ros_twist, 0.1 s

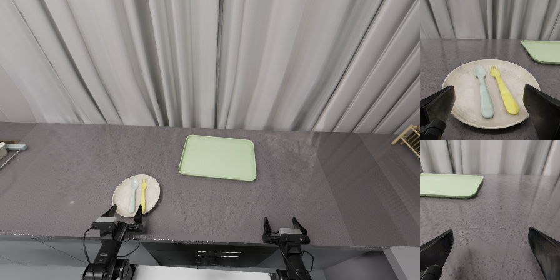R 183 -287 52, 97 3 -23, 4 -100 2, 100. L 187 299 62, 97 3 -22, 2 -100 -1, 92. Camera -103 -18 787, 68 2 -73, 5 -100 2

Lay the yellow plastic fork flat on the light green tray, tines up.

right_twist: {linear: {x: 0.000, y: 0.000, z: 0.000}, angular: {x: 0.00, y: 0.00, z: 0.00}}
right_gripper: {position: 0.100}
left_twist: {linear: {x: 0.028, y: -0.019, z: 0.019}, angular: {x: -0.21, y: 0.59, z: 0.00}}
left_gripper: {position: 0.078}
